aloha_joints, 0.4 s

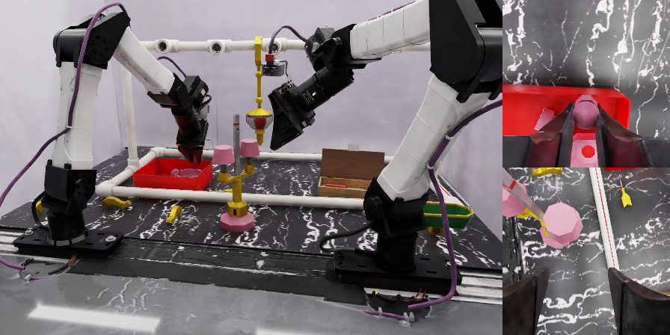R joints 32 64 52 -36 -37 -35, 195 -83 191, 14 78 -61, 99 -16 3, 68. L joints -21 106 66 -9 -15 -16, 434 180 65, 68 2 -73, 3 -100 0, 22. Camera -589 -155 383, 94 15 -31, 16 -99 0
[-0.359, 1.853, 1.155, -0.166, -0.267, -0.283, 0.24, 0.552, 1.118, 0.908, -0.637, -0.652, -0.618, 0.74]

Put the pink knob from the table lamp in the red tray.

[-0.356, 1.916, 1.081, -0.070, -0.233, -0.275, 0.40, 0.609, 1.235, 1.026, -0.710, -0.742, -0.836, 0.74]
